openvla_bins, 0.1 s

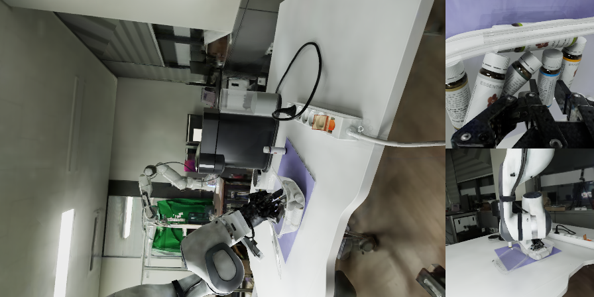R 187 146 768, 85 -40 35, -49 -34 80, 26. Camera 310, -99 -7 -10

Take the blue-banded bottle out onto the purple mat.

128 128 128 127 129 128 0
